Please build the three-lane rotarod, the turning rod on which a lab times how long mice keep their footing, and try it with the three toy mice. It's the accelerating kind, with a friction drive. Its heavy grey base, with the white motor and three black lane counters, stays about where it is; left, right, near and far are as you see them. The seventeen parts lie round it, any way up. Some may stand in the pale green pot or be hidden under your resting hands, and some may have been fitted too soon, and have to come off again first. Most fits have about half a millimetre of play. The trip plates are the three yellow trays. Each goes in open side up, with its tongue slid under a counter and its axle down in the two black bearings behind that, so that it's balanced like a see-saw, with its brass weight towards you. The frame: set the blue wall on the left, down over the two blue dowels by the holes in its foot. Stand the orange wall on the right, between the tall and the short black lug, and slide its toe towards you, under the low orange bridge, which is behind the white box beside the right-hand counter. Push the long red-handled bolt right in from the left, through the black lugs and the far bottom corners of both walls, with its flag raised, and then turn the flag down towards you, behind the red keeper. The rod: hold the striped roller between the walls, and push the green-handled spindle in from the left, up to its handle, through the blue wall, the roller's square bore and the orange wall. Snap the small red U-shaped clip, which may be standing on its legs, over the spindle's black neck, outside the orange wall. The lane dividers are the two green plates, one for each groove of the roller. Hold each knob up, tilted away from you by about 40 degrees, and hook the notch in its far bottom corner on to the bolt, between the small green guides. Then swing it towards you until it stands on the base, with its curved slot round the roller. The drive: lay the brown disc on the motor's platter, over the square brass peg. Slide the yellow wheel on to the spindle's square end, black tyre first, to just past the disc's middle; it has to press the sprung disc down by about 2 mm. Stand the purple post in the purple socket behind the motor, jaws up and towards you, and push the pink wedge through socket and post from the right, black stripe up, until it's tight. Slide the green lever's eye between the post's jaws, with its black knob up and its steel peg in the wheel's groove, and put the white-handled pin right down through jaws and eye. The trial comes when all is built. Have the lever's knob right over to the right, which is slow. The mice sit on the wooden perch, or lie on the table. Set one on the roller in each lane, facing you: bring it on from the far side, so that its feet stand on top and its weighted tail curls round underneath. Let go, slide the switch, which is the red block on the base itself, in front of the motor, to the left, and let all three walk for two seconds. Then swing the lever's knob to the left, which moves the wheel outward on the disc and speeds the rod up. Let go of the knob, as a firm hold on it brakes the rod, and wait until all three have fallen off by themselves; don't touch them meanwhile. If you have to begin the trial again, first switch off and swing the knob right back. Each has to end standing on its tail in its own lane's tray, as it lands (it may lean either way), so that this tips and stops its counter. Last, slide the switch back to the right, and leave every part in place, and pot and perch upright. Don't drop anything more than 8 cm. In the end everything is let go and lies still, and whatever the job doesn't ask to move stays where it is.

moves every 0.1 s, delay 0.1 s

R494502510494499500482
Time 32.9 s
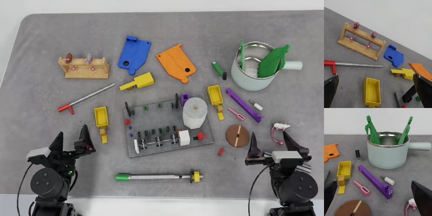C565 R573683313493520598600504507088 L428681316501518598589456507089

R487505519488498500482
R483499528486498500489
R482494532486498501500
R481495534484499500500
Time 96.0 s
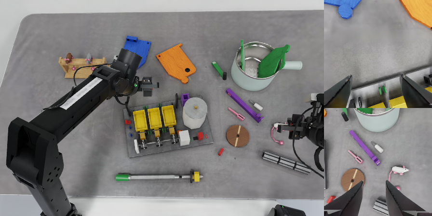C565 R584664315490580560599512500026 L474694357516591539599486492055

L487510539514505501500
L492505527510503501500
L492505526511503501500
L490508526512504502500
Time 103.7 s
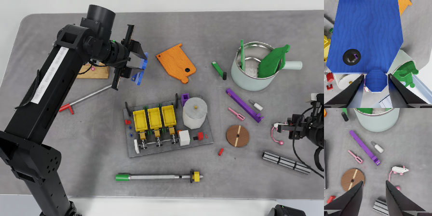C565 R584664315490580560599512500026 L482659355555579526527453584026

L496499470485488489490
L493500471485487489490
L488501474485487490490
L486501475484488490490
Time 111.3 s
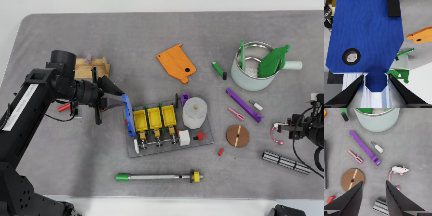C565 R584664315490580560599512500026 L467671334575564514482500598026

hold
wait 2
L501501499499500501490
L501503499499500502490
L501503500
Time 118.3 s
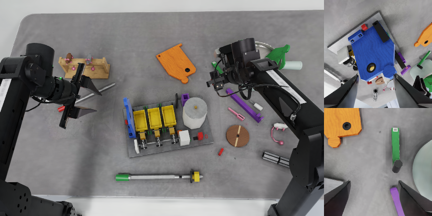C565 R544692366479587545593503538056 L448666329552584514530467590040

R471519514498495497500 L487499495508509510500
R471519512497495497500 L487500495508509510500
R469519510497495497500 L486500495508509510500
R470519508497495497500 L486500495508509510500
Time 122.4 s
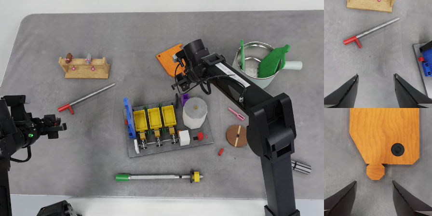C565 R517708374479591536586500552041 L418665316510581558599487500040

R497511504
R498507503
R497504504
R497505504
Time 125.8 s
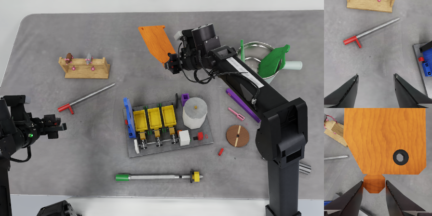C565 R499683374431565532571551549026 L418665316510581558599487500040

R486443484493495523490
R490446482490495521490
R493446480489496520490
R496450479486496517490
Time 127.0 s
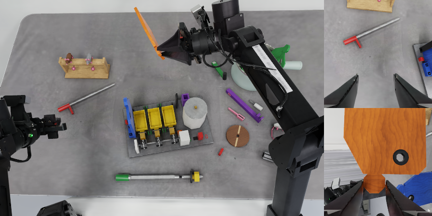C565 R495645357406534505534594500026 L418665316510581558599487500040

R502482490478502502490
R501487492477502500490
R501487493478503500490
R500489494478503500490
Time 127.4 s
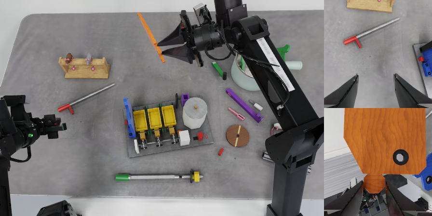C565 R495639355406534500533591473026 L418665316510581558599487500040

R500489495477503500490
R498491496477503499490
R498494495477504498490
R498503493477504498490
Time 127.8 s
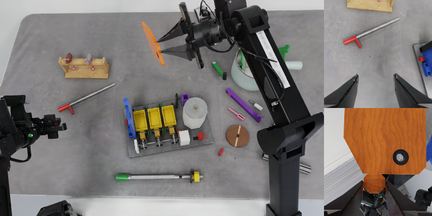C565 R494636354407535496532579447026 L418665316510581558599487500040

R498511492477505498490
R502518491478505497490
R506516489480505497490
R509515488481505497490
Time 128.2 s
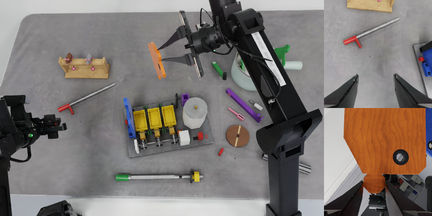C565 R495644352408539492531557424026 L418665316510581558599487500040

R510517489481506497490
R512518490481506497490
R513517491481506497490
R513516490481506496490
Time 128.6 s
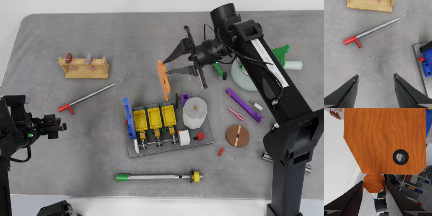C565 R498653348410542489527534410026 L418665316510581558599487500040

R512515490481506496490
R508508492487504498490
R507506493489503499490
R507505493489503499490
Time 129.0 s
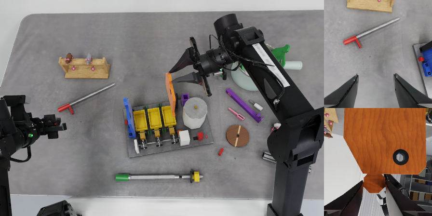C565 R502659346411544486522515404026 L418665316510581558599487500040

R507505493489503498490
R506503493490503499490
R504500494493502500490
R504500496496501500490
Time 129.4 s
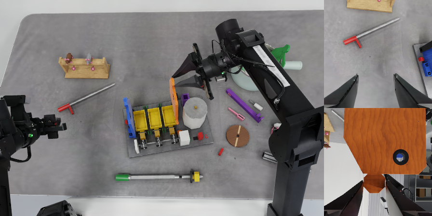C565 R504663344412545484519503402026 L418665316510581558599487500040

R503499498
R504501498
R504503498
R503502498
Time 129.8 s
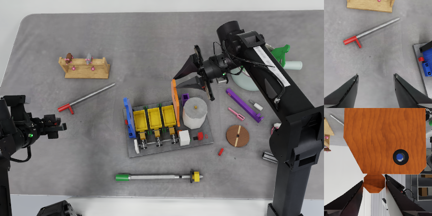C565 R505665344412545484518500402026 L418665316510581558599487500040

R502499498
R502497498
R502497498
R502497498
R501497498
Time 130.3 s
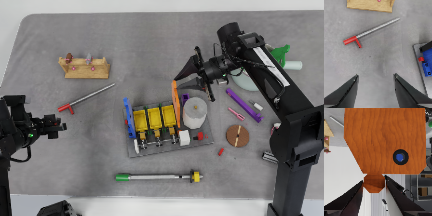C565 R505666344412545484518500402026 L418665316510581558599487500040

R501497498
R501497498
R501497499
R500498499
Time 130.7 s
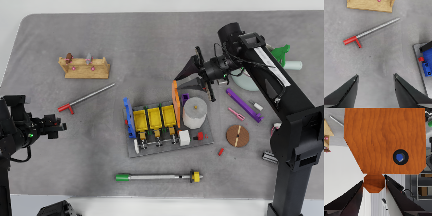C565 R506665344412545484518500402026 L418665316510581558599487500040

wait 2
R500502500
R500504501
R501506501
R501506502
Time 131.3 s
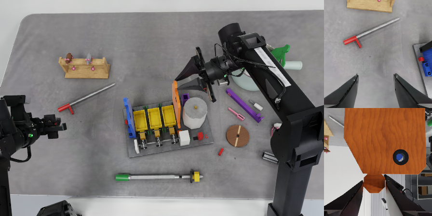C565 R506665343412545484518500402026 L418665316510581558599487500040

R501508502501499501490
R501508502
R500507502
R499505502
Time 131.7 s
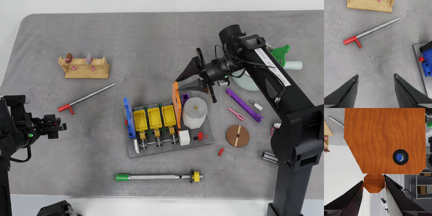C565 R506667343412544484519501402026 L418665316510581558599487500040

R499505502
R500506502
R500507503
R500506502
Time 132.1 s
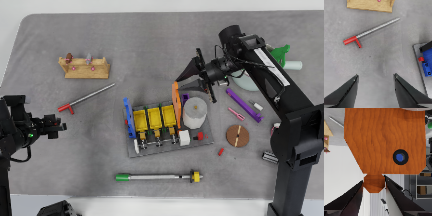C565 R506667344412544484519501402026 L418665316510581558599487500040

R500505502
R500505502
R500505501
R500505500
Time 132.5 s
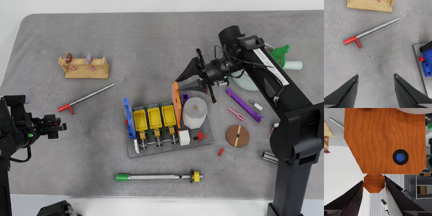C565 R506668344412544483519501402026 L418665316510581558599487500040

R500505499
R499503499
R499504500
R499505500
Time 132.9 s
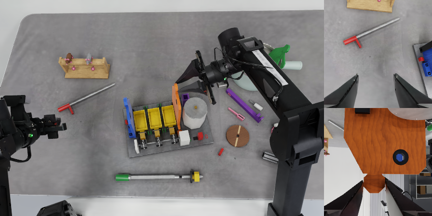C565 R507670344412544483519500402026 L418665316510581558599487500040

R499506500
R499506501
R499506501
R499507501
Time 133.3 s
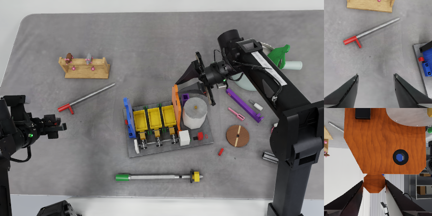C565 R506672344412544483519501402026 L418665316510581558599487500040

R500506499
R500504497
R500501497
R500501496
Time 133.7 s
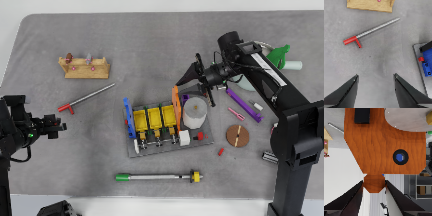C565 R507673343411543484519501402026 L418665316510581558599487500040

R500502495
R501502494
R501502493
R501503492
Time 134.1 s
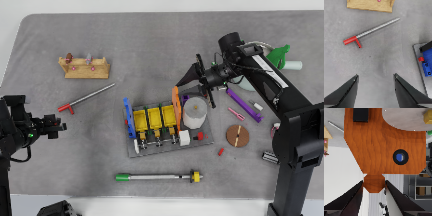C565 R507673342411543484519503402026 L418665316510581558599487500040

R501503491
R501504491497500498490
R501504493497500498490
R501504494496500498490
